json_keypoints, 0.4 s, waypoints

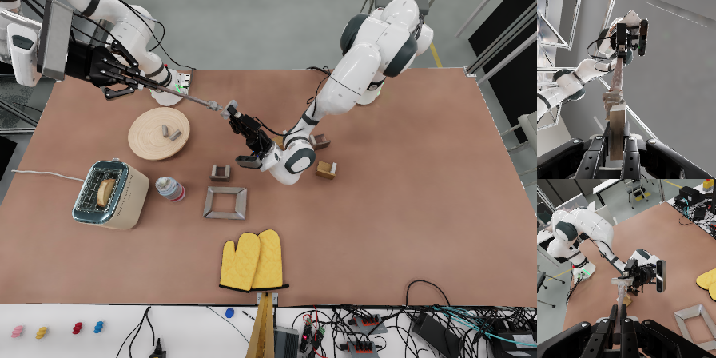R 438 -257 540, -9 79 -61, 92 -16 -35, 8. L 410 -94 407, -35 -58 74, 38 64 67, 18. Camera 828 28 931, -35 -1 -94, 0 100 -1
{"right": {"points": [449.5, -352.3, 612.2, 425.5, -255.2, 544.5, 451.3, -259.7, 534.6]}, "left": {"points": [451.7, -25.1, 318.6, 417.5, -82.4, 420.0, 403.2, -106.3, 394.7]}}

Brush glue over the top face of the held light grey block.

{"right": {"points": [470.3, -355.6, 614.3, 451.1, -260.3, 543.2, 469.5, -263.8, 536.4]}, "left": {"points": [451.6, -25.0, 318.5, 414.2, -87.9, 414.1, 406.4, -100.9, 400.4]}}
